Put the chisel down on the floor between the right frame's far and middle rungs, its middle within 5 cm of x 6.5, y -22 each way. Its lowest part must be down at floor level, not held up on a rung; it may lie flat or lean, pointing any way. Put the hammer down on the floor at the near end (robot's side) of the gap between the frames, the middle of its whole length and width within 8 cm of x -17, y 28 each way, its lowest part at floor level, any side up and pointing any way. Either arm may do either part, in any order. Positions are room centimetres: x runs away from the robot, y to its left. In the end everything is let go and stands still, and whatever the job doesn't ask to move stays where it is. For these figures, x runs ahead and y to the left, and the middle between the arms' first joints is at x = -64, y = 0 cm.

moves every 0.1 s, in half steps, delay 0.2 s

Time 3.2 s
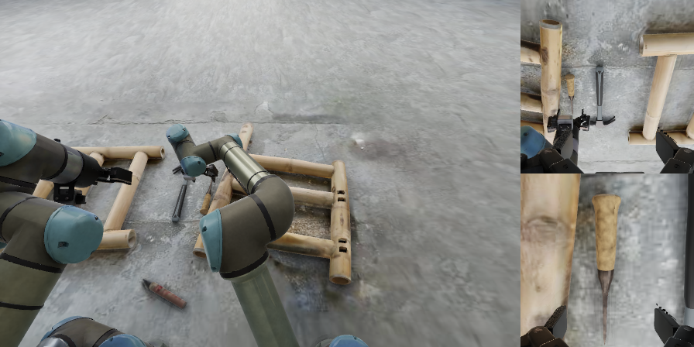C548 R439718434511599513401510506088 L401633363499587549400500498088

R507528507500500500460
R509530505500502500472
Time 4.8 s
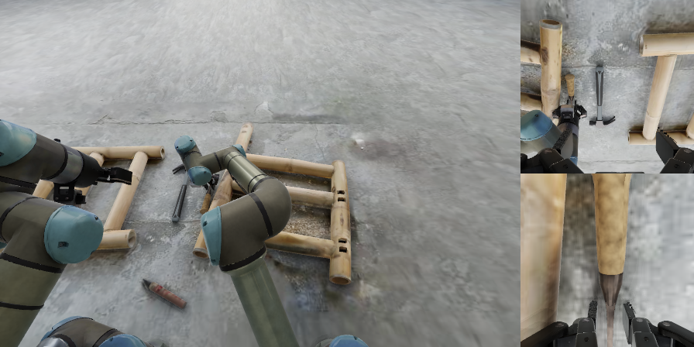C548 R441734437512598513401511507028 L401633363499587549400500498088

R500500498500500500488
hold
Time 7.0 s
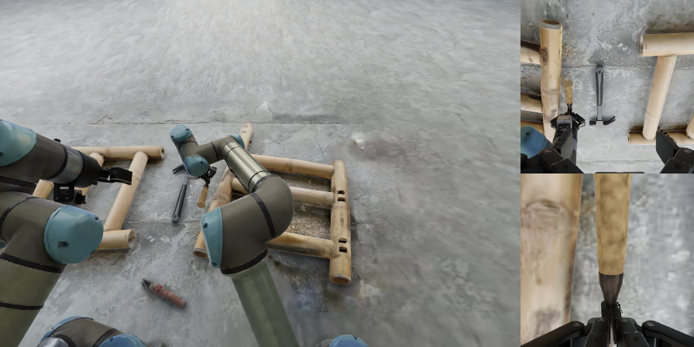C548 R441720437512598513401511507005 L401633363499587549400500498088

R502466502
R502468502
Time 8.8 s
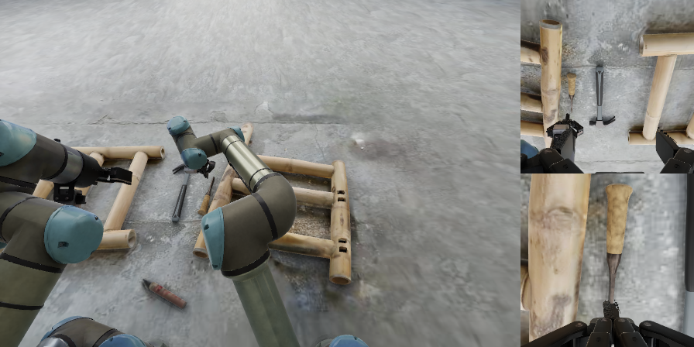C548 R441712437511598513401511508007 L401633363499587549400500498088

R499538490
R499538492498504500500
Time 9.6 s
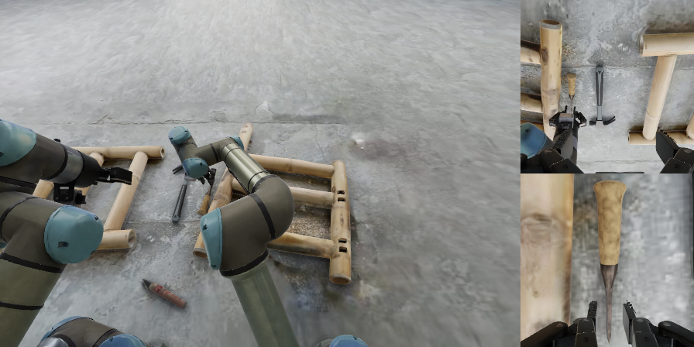C548 R440722435512598513401510513029 L401633363499587549400500498088

R506540501
R506540501
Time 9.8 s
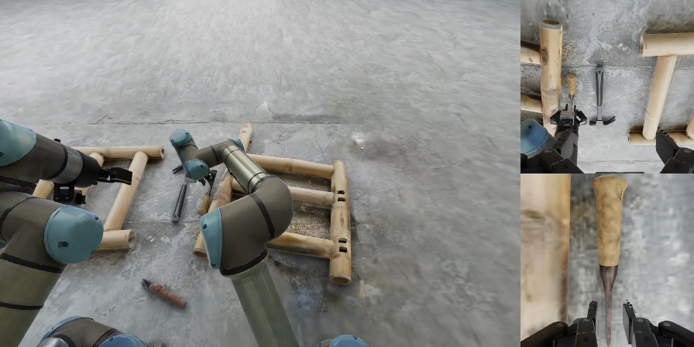C548 R440725436512598513401510513029 L401633363499587549400500498088

R504538501
R504534501
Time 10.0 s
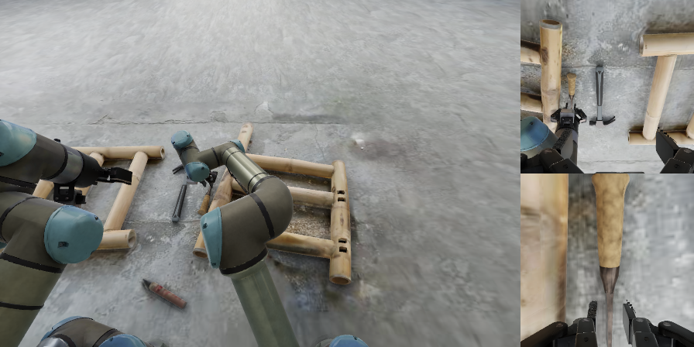C548 R441727436512598513401510513029 L401633363499587549400500498088

R504528501
R504524499
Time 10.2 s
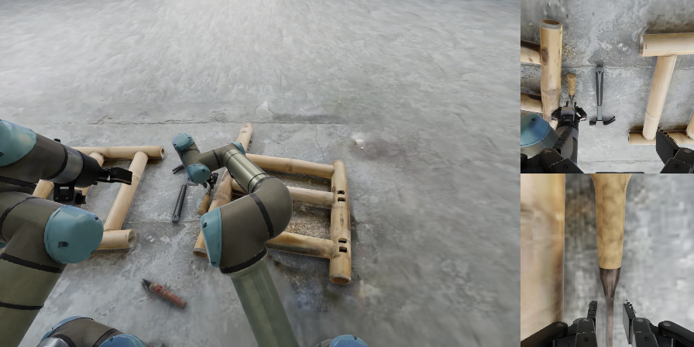C548 R441730436512598513401510513029 L401633363499587549400500498088

R504516497
R502512496
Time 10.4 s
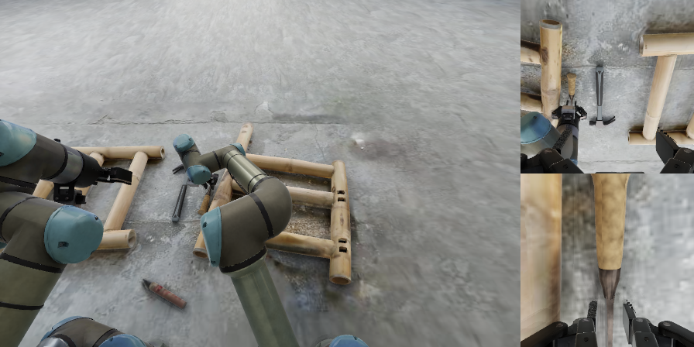C548 R441732437512598513401510513029 L401633363499587549400500498088

R502510498498500500472
R500508498500500500472
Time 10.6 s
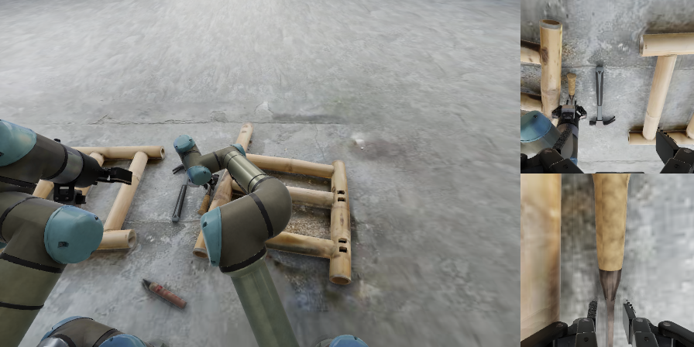C548 R441732436512598513401510513029 L401633363499587549400500498088

R500508498500500500473
R500508498500500500488
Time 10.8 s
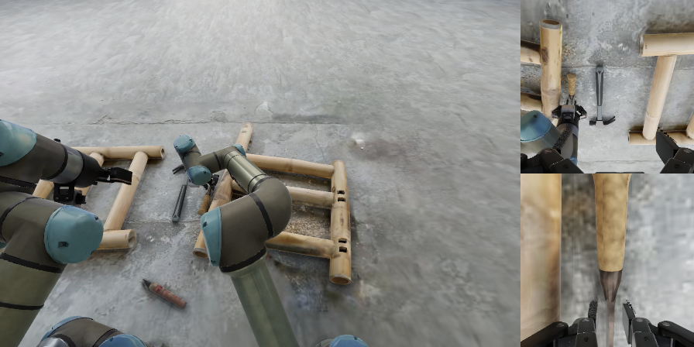C548 R441732436512598513401510513020 L401633363499587549400500498088

R501506496498500498495
R501504496498500498495
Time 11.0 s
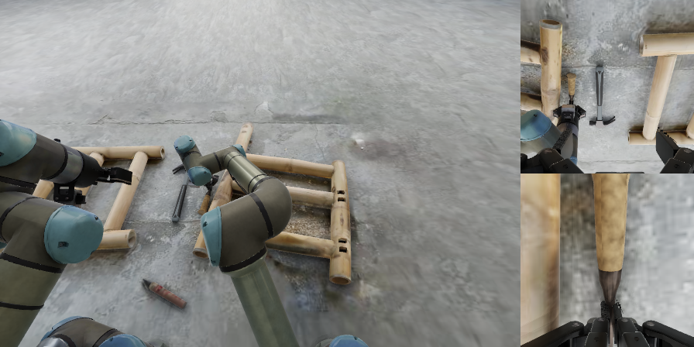C548 R442733437512598513401510513005 L401633363499587549400500498088

R500504498498500500495
R500504500
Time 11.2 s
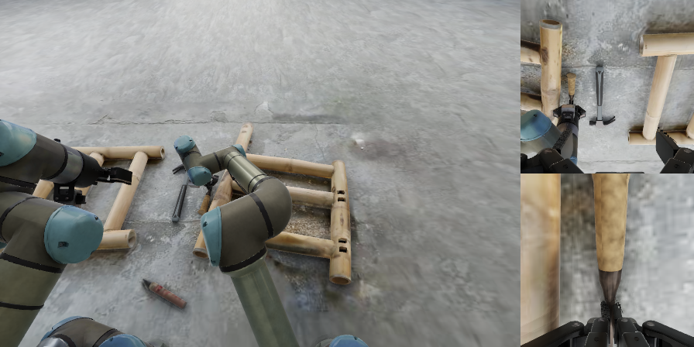C548 R442733436512598513401510513005 L401633363499587549400500498088

R500504500
R502504500
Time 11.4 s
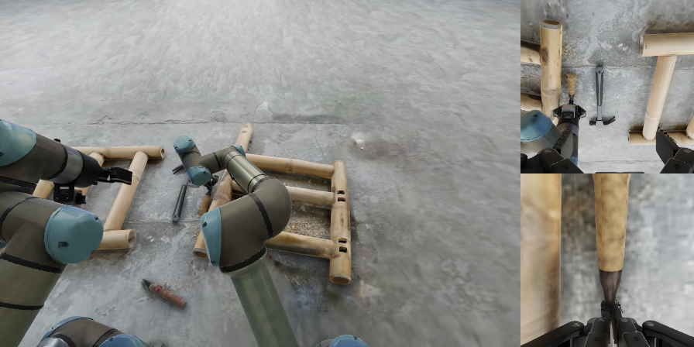C548 R442733436512598513401510513005 L401633363499587549400500498088

R502504500
R500494500
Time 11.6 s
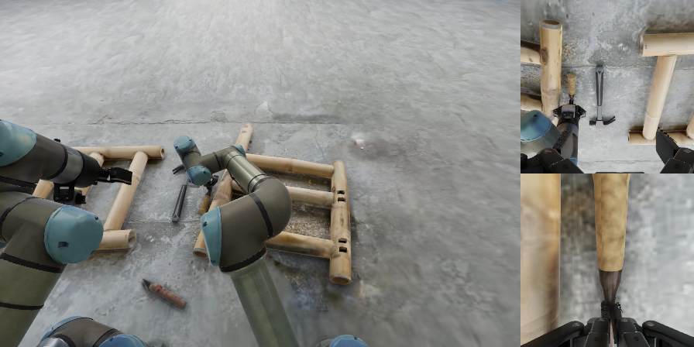C548 R441733436512599513401510513005 L401633363499587549400500498088

R496484499
R496474499
R494468501
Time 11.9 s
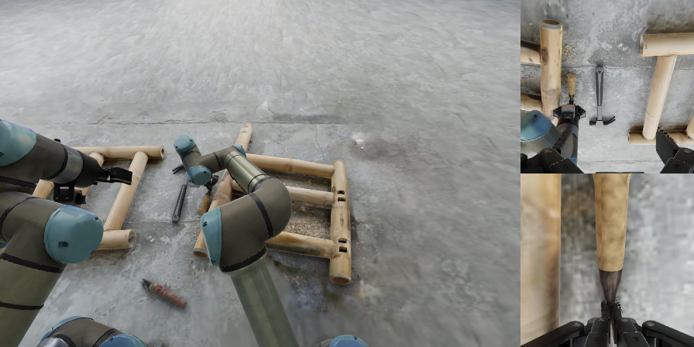C548 R442733436512599512401510513005 L401633363499587549400500498088

R496466499
R496466499
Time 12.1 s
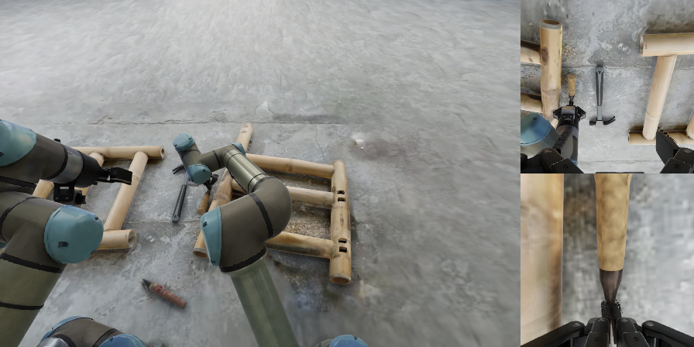C548 R441731436512599512401510513004 L401633363499587549400500498088

R498466500
R498466502
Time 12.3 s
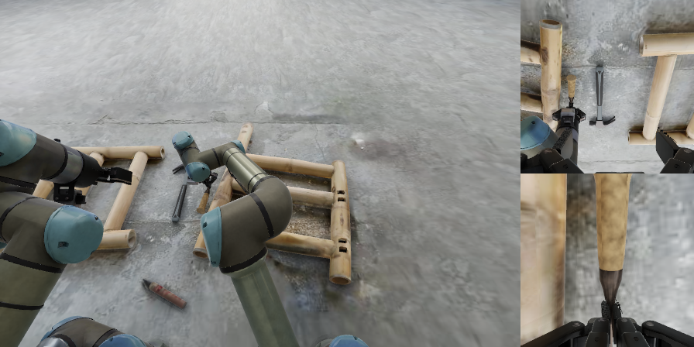C548 R441728436512599512401510513004 L401633363499587549400500498088

R498468500
R498468500
